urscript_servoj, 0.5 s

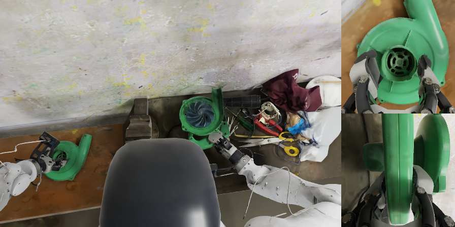R joints -42 -25 -11 -89 -121 50 1, 404 -208 108, 74 67 -5, 6 1 100, 32. L joints 46 -6 -10 -94 26 -15 -8, 373 420 67, 49 -32 -81, -57 -82 -3, 62. Camera 56 -31 1208, 39 -2 -92, -6 -100 -1
servoj([-0.7318, -0.4441, -0.1889, -1.5597, -2.1099, 0.8738, 0.0255]) # right
rq_move(186) # right
servoj([0.7971, -0.1097, -0.1710, -1.6441, 0.4536, -0.2617, -0.1336]) # left
rq_move(123) # left

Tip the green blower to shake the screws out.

rq_move(255) # right
servoj([0.9488, -0.1264, -0.3284, -1.6360, 0.4710, -0.2590, -0.1489]) # left
rq_move(57) # left
